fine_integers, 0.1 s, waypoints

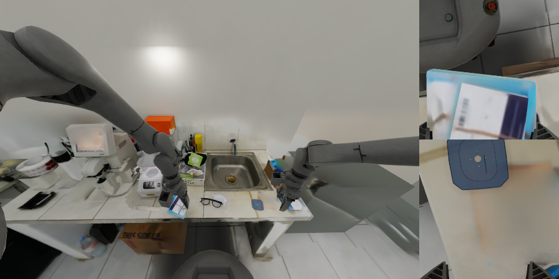R 410 -368 63, 0 0 -100, 96 -27 0, 67. L 386 190 76, 0 0 -100, 17 99 0, 86. Base. Camera 51 24 712, 84 1 -55, 1 -100 0
40974,-36833,6270,25034,18930,16,6739,38594,19002,7628,-2617,-31296,-28,8649,0,0,0

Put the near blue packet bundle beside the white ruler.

41053,-36802,6321,25103,18976,-91,6838,38599,18977,7626,-2550,-31411,-94,8127,-723,1148,395
